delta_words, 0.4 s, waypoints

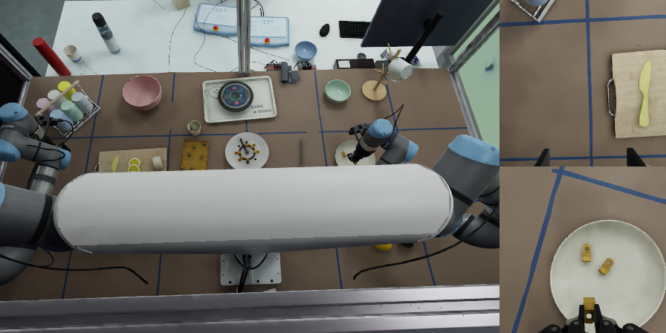R 515 1339 576, 1 100 0, 95 -1 31, 14. L -808 1223 524, -2 99 -13, 100 2 -1, 88. Camera 1438, 1 93 37, 100 -1 0

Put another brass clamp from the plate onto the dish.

R left 143 up 147 away 10 ccw 31 close 14 L open 1
